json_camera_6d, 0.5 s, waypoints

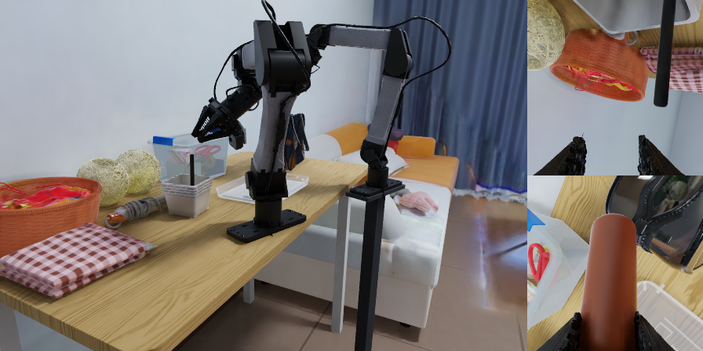R 60 -256 1269, -49 72 49, 87 46 18, 28. L -157 -99 916, -75 65 -13, 54 48 -70, 32. Camera 349, 0 -96 -26
{"right": {"position": [0.060, -0.256, 1.269], "rotation": [0.096, -0.517, 0.851, 0.866, 0.464, 0.184], "gripper": 0.028}, "left": {"position": [-0.157, -0.099, 0.916], "rotation": [0.393, 0.590, 0.705, 0.535, 0.477, -0.697], "gripper": 0.032}}

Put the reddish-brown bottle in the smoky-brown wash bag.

{"right": {"position": [0.102, -0.318, 1.373], "rotation": [0.301, -0.243, 0.922, 0.835, 0.535, -0.132], "gripper": 0.000}, "left": {"position": [-0.171, -0.143, 0.914], "rotation": [0.327, 0.577, 0.749, 0.504, 0.563, -0.654], "gripper": 0.033}}
